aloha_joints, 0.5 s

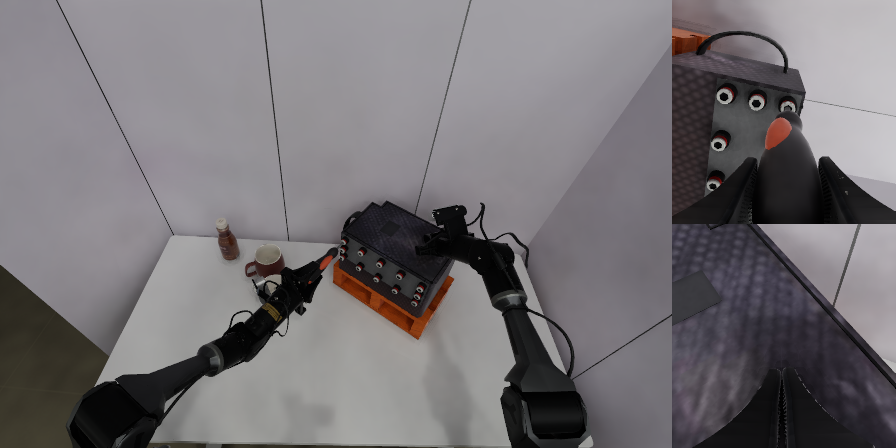R joints 5 99 -98 17 45 -24, 492 -209 265, 71 30 -64, 39 -92 -1, 0. L joints -29 86 -44 8 -40 -108, 389 67 236, 82 -57 2, 11 19 98, 32. Camera -66 8 901, 68 2 -74, 6 -100 3
[-0.508, 1.504, -0.765, 0.139, -0.706, -1.892, 0.32, 0.083, 1.733, -1.710, 0.296, 0.793, -0.423, 0.00]

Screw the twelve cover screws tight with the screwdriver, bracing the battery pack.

[-0.505, 1.516, -0.777, 0.147, -0.710, -1.914, 0.00, 0.083, 1.744, -1.709, 0.292, 0.813, -0.425, 0.00]
